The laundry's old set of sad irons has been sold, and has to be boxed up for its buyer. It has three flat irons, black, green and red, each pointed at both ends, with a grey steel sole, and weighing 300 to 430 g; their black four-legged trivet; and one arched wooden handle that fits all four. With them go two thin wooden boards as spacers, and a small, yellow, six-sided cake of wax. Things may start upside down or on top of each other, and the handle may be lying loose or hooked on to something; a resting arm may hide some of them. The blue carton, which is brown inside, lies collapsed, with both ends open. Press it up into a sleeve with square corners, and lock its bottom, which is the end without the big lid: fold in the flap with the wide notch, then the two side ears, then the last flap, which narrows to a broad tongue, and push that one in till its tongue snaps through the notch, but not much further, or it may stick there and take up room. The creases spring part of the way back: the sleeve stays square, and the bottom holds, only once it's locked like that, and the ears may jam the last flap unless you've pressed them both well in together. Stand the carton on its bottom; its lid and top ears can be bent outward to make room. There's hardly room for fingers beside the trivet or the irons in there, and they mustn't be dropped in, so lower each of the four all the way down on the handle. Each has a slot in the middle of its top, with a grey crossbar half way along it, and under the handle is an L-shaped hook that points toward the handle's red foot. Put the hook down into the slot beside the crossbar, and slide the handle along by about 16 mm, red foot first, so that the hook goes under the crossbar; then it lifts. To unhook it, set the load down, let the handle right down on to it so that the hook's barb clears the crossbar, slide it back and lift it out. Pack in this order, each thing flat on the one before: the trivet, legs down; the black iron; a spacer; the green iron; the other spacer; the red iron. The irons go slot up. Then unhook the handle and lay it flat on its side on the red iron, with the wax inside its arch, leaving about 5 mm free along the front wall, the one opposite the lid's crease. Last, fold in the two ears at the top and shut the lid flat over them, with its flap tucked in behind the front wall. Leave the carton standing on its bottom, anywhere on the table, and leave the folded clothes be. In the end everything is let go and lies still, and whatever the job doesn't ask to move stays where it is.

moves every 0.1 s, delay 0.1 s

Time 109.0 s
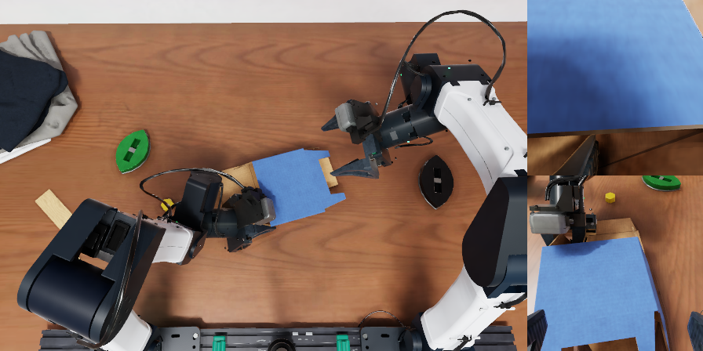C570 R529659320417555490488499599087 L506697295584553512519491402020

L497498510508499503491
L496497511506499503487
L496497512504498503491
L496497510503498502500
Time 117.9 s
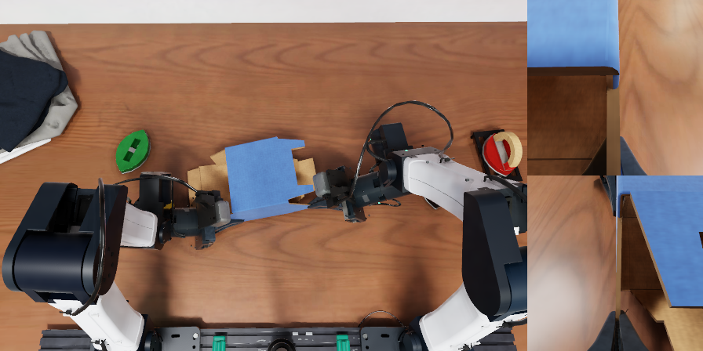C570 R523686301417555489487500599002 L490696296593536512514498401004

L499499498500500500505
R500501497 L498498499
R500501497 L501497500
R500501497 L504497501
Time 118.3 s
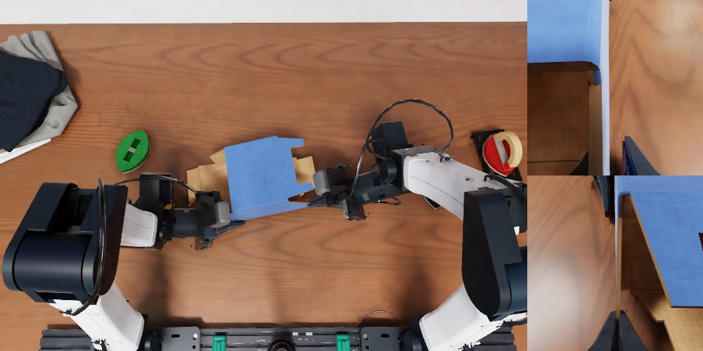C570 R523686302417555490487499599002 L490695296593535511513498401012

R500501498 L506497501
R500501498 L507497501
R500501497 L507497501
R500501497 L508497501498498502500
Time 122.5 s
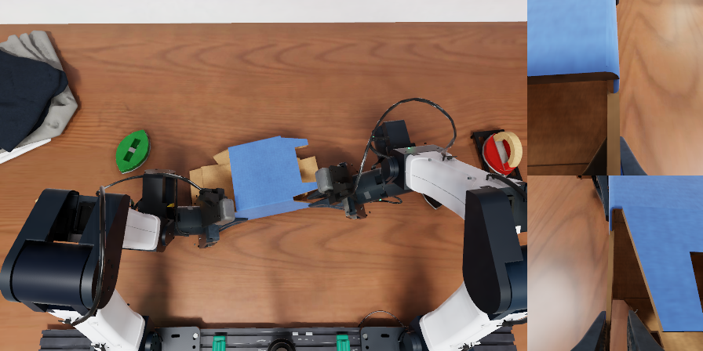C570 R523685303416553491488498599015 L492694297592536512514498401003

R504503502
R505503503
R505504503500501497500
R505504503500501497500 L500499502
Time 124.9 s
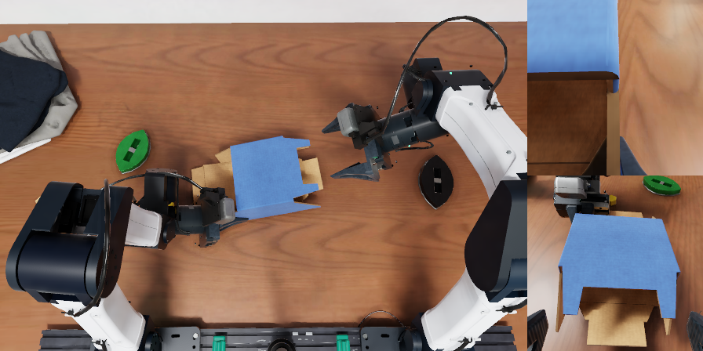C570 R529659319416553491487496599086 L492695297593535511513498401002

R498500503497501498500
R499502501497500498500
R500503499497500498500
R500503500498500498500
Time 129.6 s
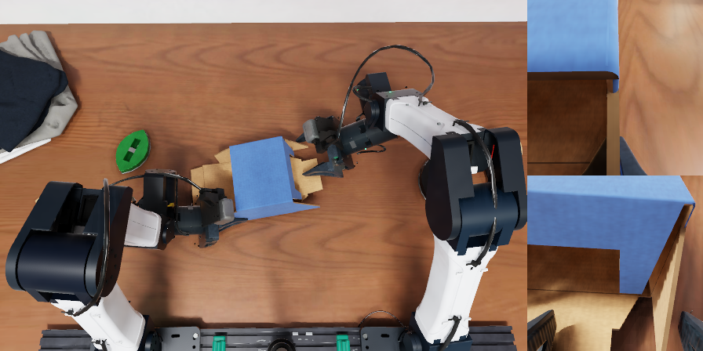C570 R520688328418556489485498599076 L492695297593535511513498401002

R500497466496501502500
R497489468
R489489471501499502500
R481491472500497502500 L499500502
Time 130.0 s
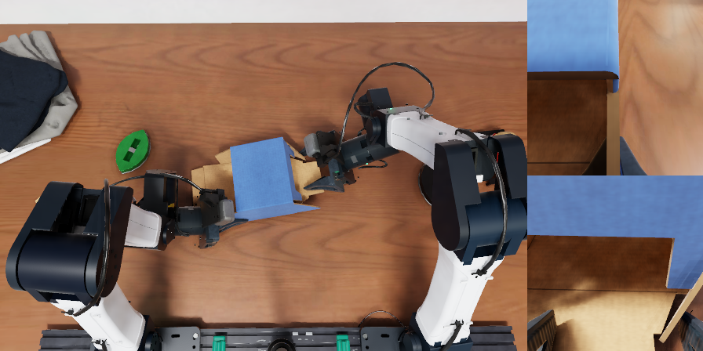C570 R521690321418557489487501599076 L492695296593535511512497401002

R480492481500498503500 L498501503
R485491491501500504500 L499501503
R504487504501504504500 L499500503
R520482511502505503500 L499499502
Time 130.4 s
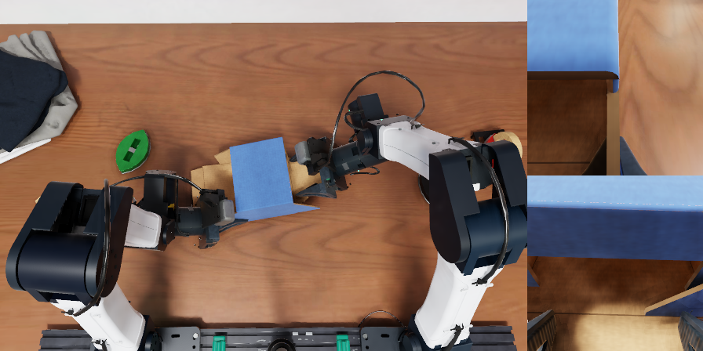C570 R517691318419557489486500599076 L492695296593535511513497401002

R529478517504506503500 L499499502
R533476508506505504500 L500499502
R531476491506503504500
R525477480505501504500
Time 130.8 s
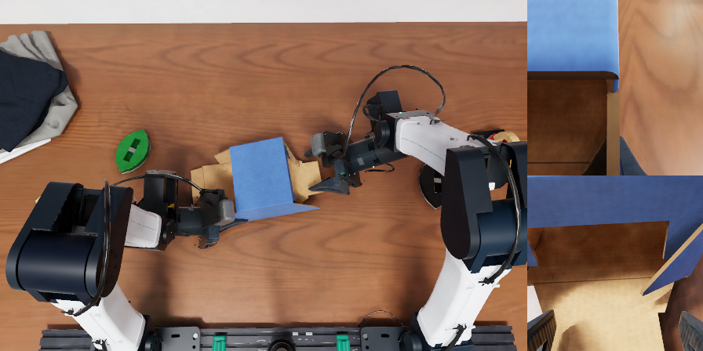C570 R525688320418557492493504600076 L492695296593536511513497401002

R517481469504504503500
R512487462503507503500
R509489461501508503500
R509489467500514503500
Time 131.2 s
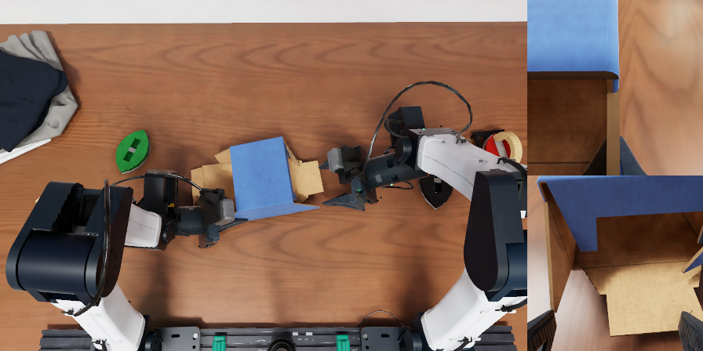C570 R531685310418557497497502600076 L492695297593536511513497401002

R509491471501520503500
R508490487499519503500
R506492501495517503500
R505496509495512502500
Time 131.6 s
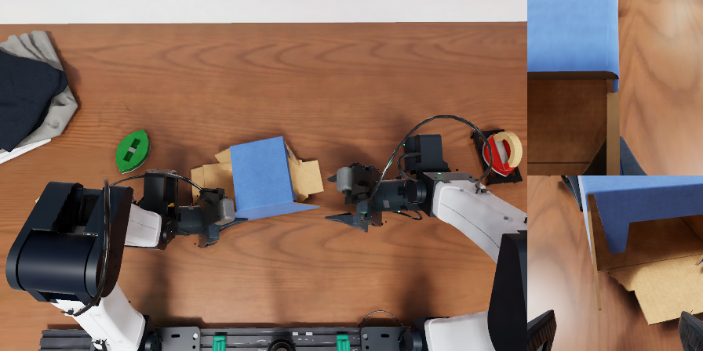C570 R532682305418555513512495599076 L492695297593535511513498401002

R502502498494508501500
R499504492495504500500
R497505489497502500500
R496505489498500500500
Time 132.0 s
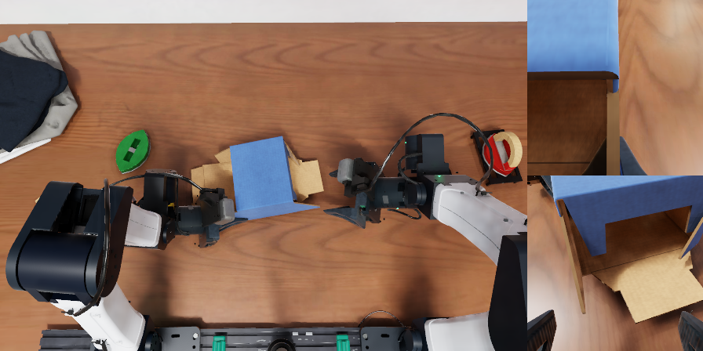C570 R532682307418555517520500598076 L492695297593535511513498401002

R495505488
R495504488
R494505487499499500500
R496504489
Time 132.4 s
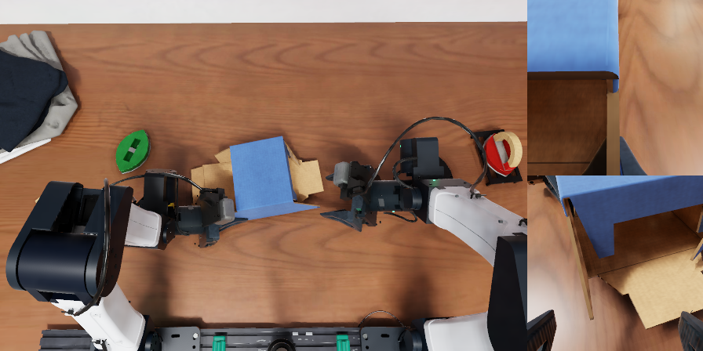C570 R531683305418555515519501598076 L492695297593535511513498401002

R498502492
R500501493
R500501493
R500501493
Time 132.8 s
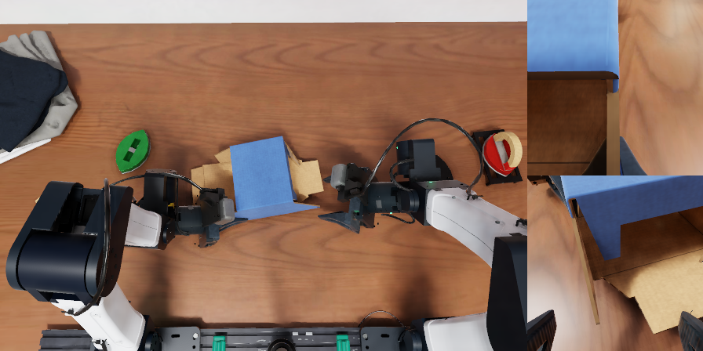C570 R530684305418555515519502598076 L492695297593535511513498401002

R500501493
R500500495
R500498498
hold
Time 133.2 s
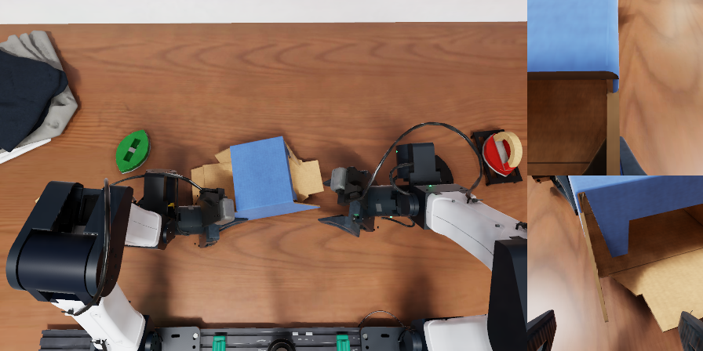C570 R530684303418555515519502598076 L492695297593535511513498401002

hold
hold
R493505498
R486509498
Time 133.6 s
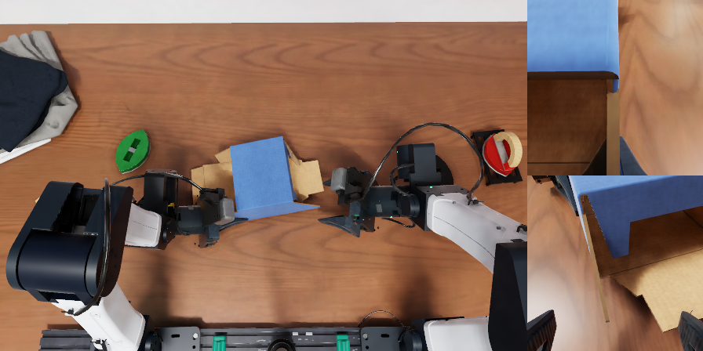C570 R529684303418555515519501598076 L492695297593535511513498401002

R488507502499502500500
R495504508498505500500
R498504517497505500500
R497507521496503499500
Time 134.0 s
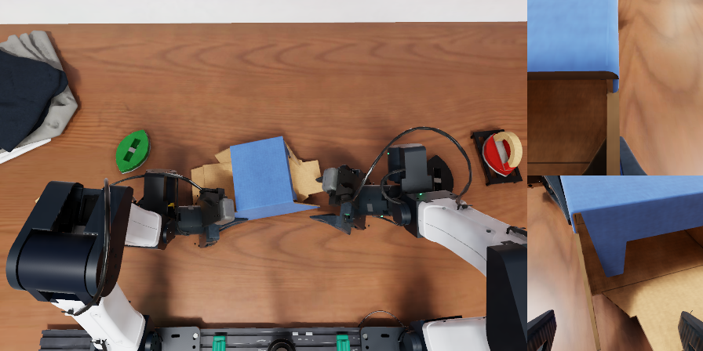C570 R526684305418553519520496598076 L492695297593535511513498401002

R494507527496501499500
R493503534
R491500537501498500500
R489500538501496500500
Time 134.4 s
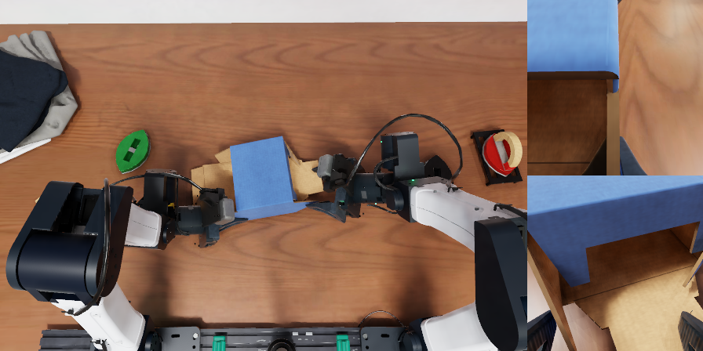C570 R524686312418554518521499598076 L492695297593535511513498401002

R486500533503490500500
R484500526504484500500
R480502513505478501500
R476502505507474503500
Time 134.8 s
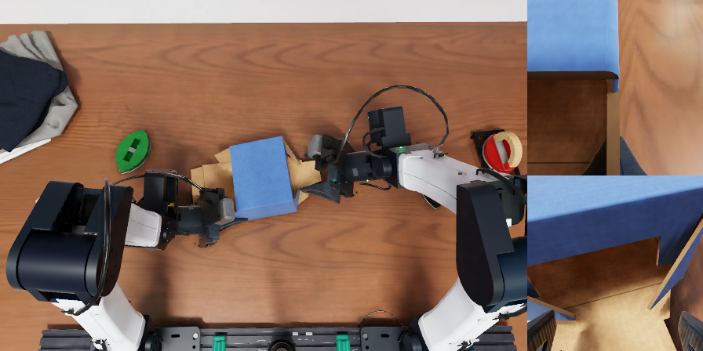C570 R521687320418557508512504599076 L492695297593536511513498401002

R475503491506476504500
R476504479505479505500
R475503480503486505500
R472503486501490505500
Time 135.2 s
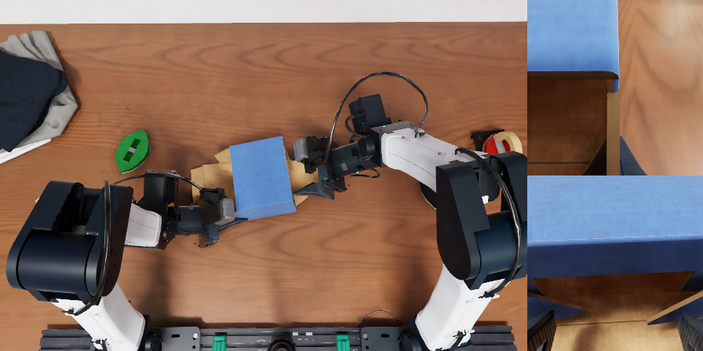C570 R515688318419558493492500600076 L492695297593536511513497401002

R477503493499495504500
R483503497497498504500
R490504497495500504500
R493505496495499503500
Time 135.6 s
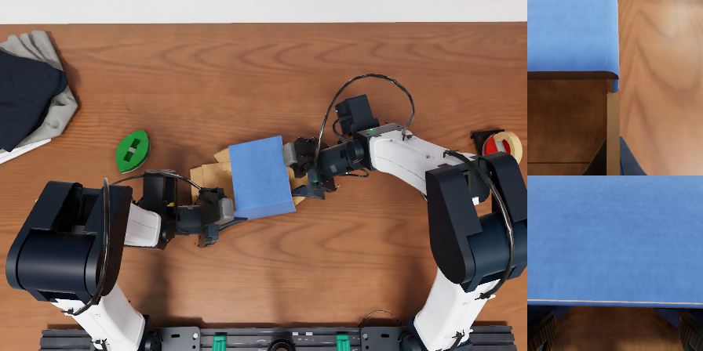C570 R510687317418557493488495599076 L492695297593535512513497401002

R506501502496501503500
R518497510497503503500
R517496511498503504500
R524493514501501504500
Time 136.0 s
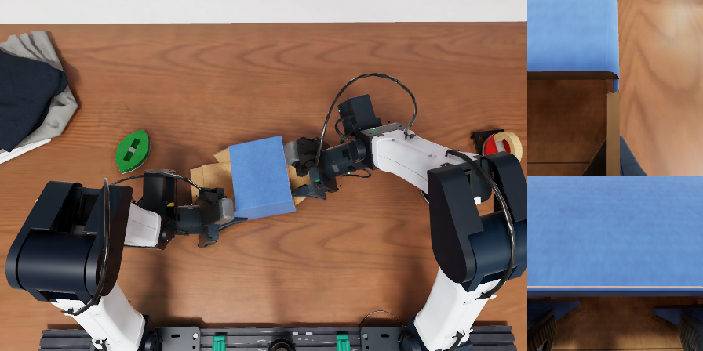C570 R512688318418557493491498600076 L492695297593535512513497401002

R529490513502499504500
R534488513504498504500
R536490515506498504500
R525494513506497504500
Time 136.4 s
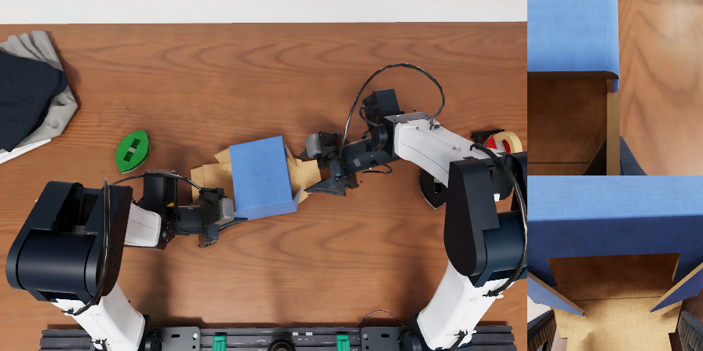C570 R523684319418557493493503600076 L492695297593535511513497401002

R521499513506497504460
R520502511504498504460
R521503510503499504467
R520502511503500504485
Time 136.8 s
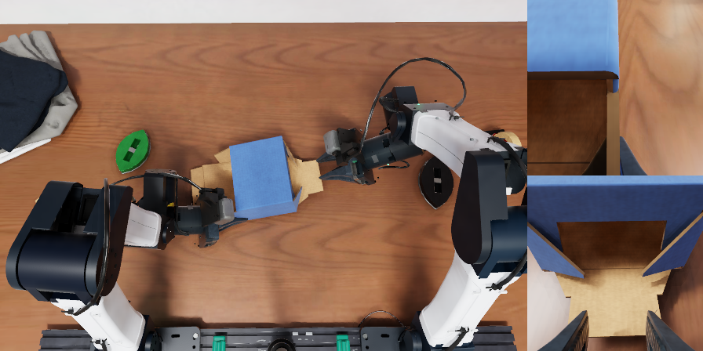C570 R530684320418557492491501600032 L492695297593535511513497401002

R516501510503500503492
R512501509503499503500
R508501505502498503500
R506501502502497503500
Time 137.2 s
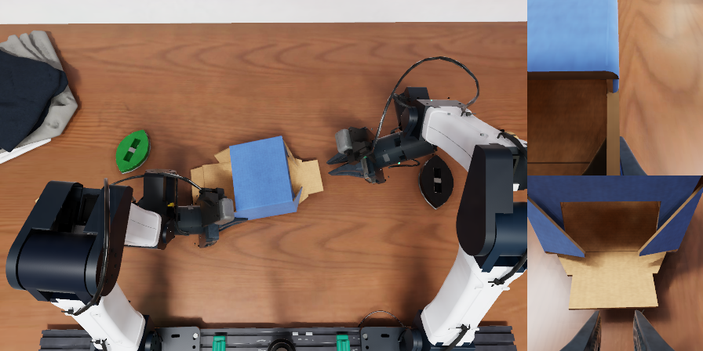C570 R534684321418557492491501600021 L492695297593535511513497401002

R504501499501497503500
R504501499502497503500
R504502501502497502500
R504502503501498502500
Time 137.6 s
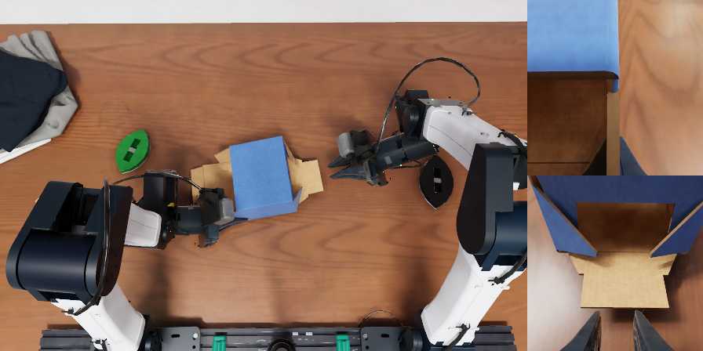C570 R535683318418556489487500599021 L492695297593535511513497401002

R504502505
R504503506
R504503506
R504503506
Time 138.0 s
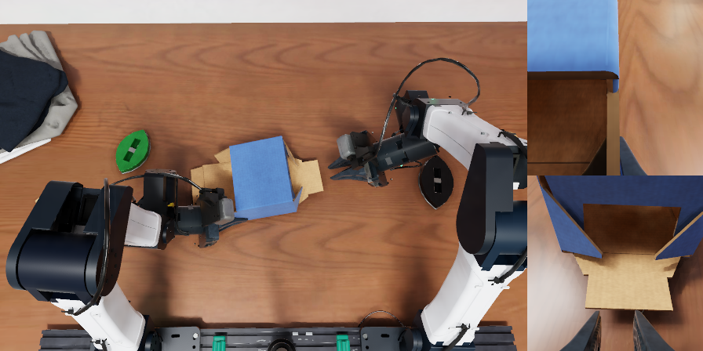C570 R535683318418556488486500599021 L492695297593535511513497401002

R503502505
R502501504
R500499502
hold
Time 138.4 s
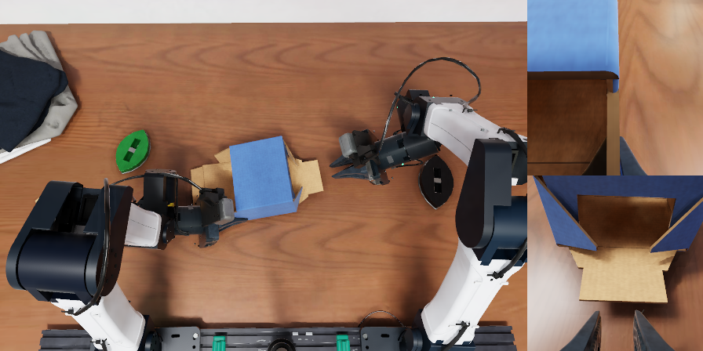C570 R536684319418556488486499599021 L492695297593535511513497401002

hold
hold
hold
hold
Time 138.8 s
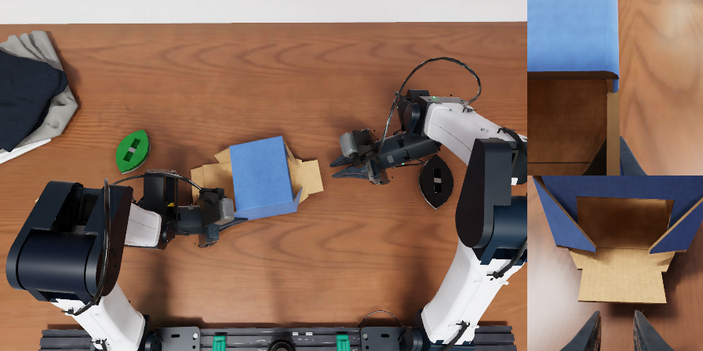C570 R536684319417555489486499599021 L492695297593535511513497401002

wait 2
R502511500500501500490
R504522499500501500490
R506532497499500500485
R507536492497500500489
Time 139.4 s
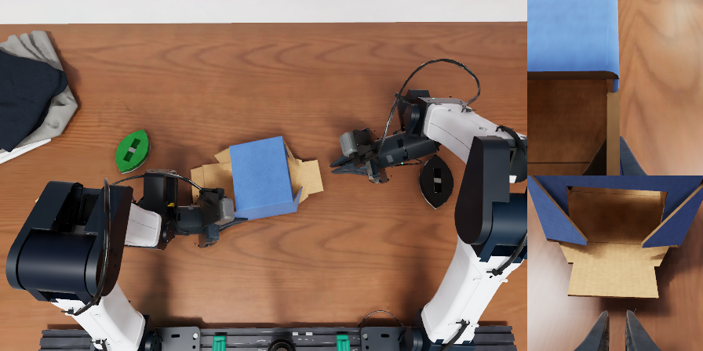C570 R536687321417555491487497599006 L492695297593535511513498401002

R504527491
R502515491
R490507491
R479507490
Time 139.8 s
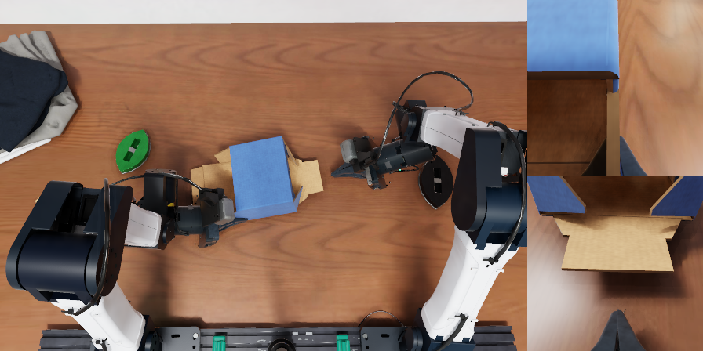C570 R538694321417554490487498599000 L492695297593535511513498401002

R472504488
R467498486495499501500
R474485490495500503500
R482475493497501505500
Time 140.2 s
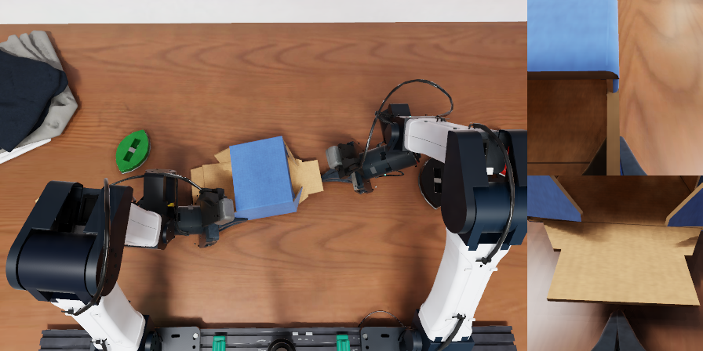C570 R530697319417554488485498599000 L492695297593535511513498401002

R488471496499502505500
R488472496500501505500
R486475494499500505500
R485477493499500505500
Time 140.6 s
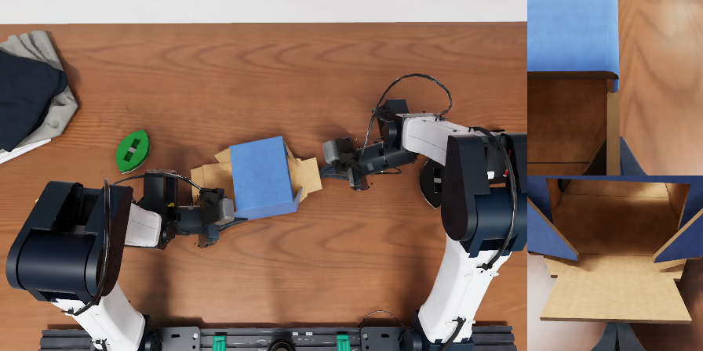C570 R528692320414551490487498599000 L492695297593535511513498401002

R484478493499499505500
R483478493499499505500
R481479493499500505500
R478478493500500505500
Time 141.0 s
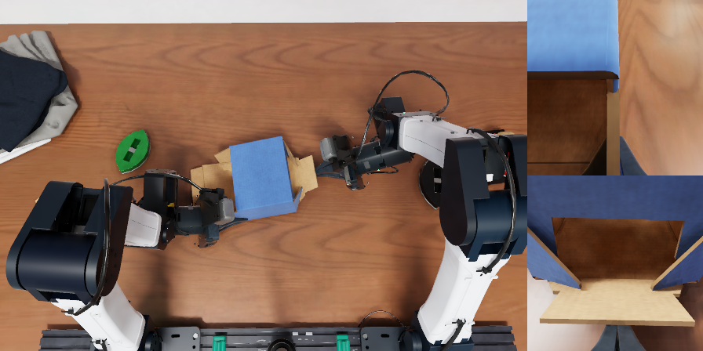C570 R525689319413547489487500599000 L492695297593535511513498401002

R472477491499499507500
R465475489499498509500
R465478488498498509500
R468480486496499508500 L501499499
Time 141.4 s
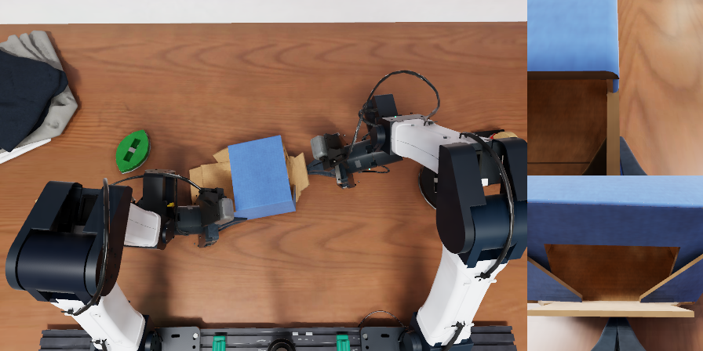C570 R519687320411545490488497599000 L492695297593536512514498401002

R473483486495499506500 L501498499
R475484486495499505500 L501498499
R477485487496499505500 L501498499
R478485486496498505500 L502498498
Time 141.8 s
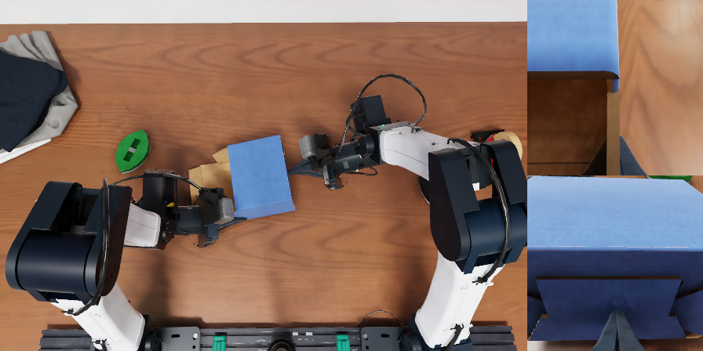C570 R513686320410542492489497599000 L491696297592536513514498401002

R477485484496497504500 L502497498
R475485483497496504500 L503497497
R473485482498495504500 L504497497500503498499
R472485481498495504500 L504496496501503498499
